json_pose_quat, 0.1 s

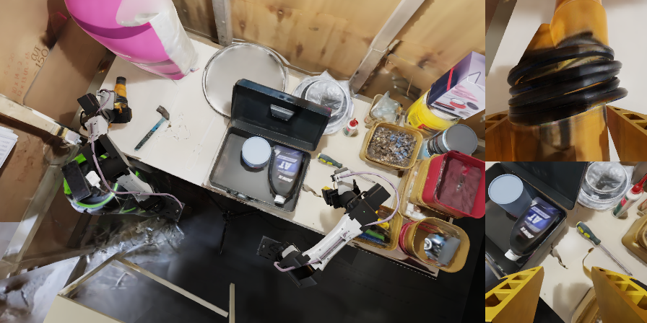R 298 -333 232, 43 39 -81, 67 -74 0, 57. L 290 605 33, 44 16 -88, 35 -93 1, 94. Camera 57 -75 1419, 17 7 -98, 37 -93 0
{"right": {"position": [0.298, -0.333, 0.232], "rotation": [0.112, -0.889, -0.341, -0.286], "gripper": 0.057}, "left": {"position": [0.290, 0.605, 0.033], "rotation": [0.039, -0.954, -0.176, -0.239], "gripper": 0.094}}

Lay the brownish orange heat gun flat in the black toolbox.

{"right": {"rotation": [0.112, -0.889, -0.340, -0.286], "gripper": 0.058}, "left": {"position": [0.288, 0.604, 0.032], "rotation": [0.042, -0.955, -0.177, -0.236]}}
